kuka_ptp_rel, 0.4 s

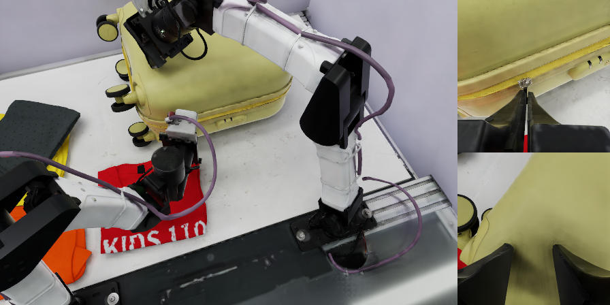R joints 34 112 118 -50 -1 1, 418 -16 253, 59 42 -69, 56 -83 -2, 43. L joints -62 104 38 59 -36 -3, 299 -38 109, 90 -43 -11, -43 -90 -4, 5. Camera -117 -8 719, 47 -15 -87, -31 -95 -1

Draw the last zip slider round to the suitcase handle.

R: GRIP(42.2)
L: PTP_REL {A1 -0.64, A2 1.30, A3 1.72, A4 -0.33, A5 -0.92, A6 0.18}
L: GRIP(0.0)
